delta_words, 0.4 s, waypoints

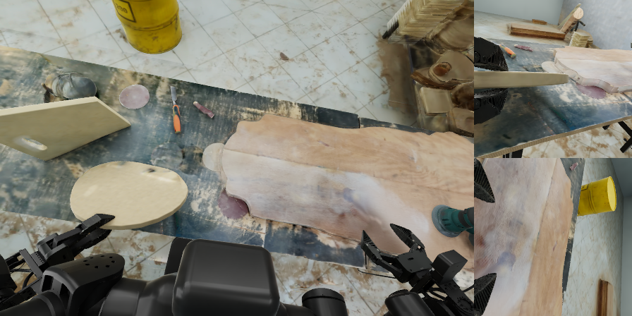R 488 677 52, -18 56 81, 98 1 21, 95. L -299 713 58, 62 49 61, -11 83 -55, 22. Camera 869, 9 93 35, 100 -10 0

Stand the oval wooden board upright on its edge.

L right 5 up 21 away 16 tipnear 6 tipleft 1 close 22
